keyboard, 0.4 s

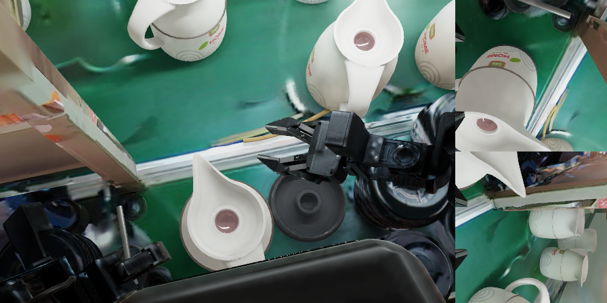R 69 723 191, -85 46 26, 27 -4 96, 43. L -116 697 6, 46 83 30, 70 -55 46, 69. Camera 938, 0 97 24, 100 0 0

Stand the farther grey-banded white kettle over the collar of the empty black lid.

R> a80 f34 w97 k5 e18 l1
